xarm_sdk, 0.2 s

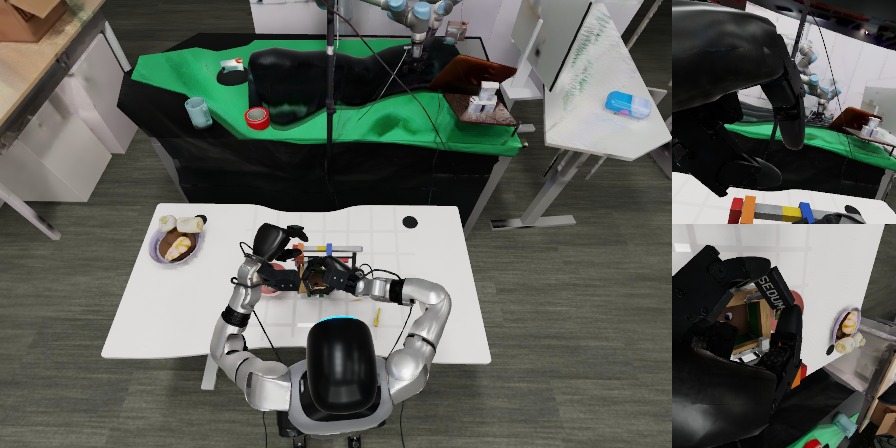R 284 61 226, -32 82 -47, 89 43 16, 34, tips -9 66 128, -1 109 126, -44 50 62. L 344 72 339, 27 -62 -74, -56 52 -64, 24, tips -14 -72 125, -14 -105 125, -52 -47 58. Camera -146 11 1138, 57 -3 -82, -7 -100 -1
right.set_servo_cartesian([284.4, 61.1, 225.9, 161.8, -60.3, 131.9])
right.set_gripper_position(283)
right.move_thumb(-8.8, 65.5, 128.3)
right.move_index(-0.6, 109.5, 126.3)
right.move_middle(-43.7, 50.4, 62.0)
left.set_servo_cartesian([343.9, 71.8, 339.1, -139.1, -11.9, -142.9])
left.set_gripper_position(202)
left.move_thumb(-14.4, -71.6, 125.4)
left.move_index(-13.7, -105.3, 124.7)
left.move_middle(-51.6, -47.3, 58.4)

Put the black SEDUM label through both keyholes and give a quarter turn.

right.set_servo_cartesian([284.5, 61.2, 226.1, 161.7, -60.3, 132.0])
right.set_gripper_position(4)
right.move_index(-0.7, 109.6, 126.3)
left.set_servo_cartesian([320.7, 71.3, 308.0, -144.4, -6.9, -150.1])
left.set_gripper_position(173)
left.move_thumb(-14.5, -71.3, 125.5)
left.move_index(-14.0, -106.1, 124.9)
